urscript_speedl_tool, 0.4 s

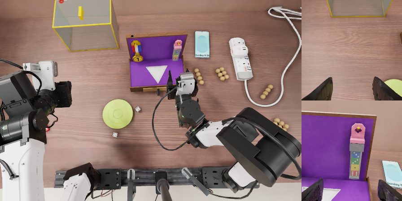R 96 630 305, -10 6 99, 99 -3 10, 55. L -285 557 228, -3 72 70, 100 0 5, 43. Camera 785, -1 95 30, 100 1 0

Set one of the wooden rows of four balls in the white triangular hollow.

speedl(in_tool([0.003, 0.049, 0.018, -0.53, -0.70, 0.51]), a=5) # right
rq_move(79) # right
speedl(in_tool([0.000, 0.000, 0.000, 0.00, 0.00, 0.00]), a=5) # left
rq_move(138) # left
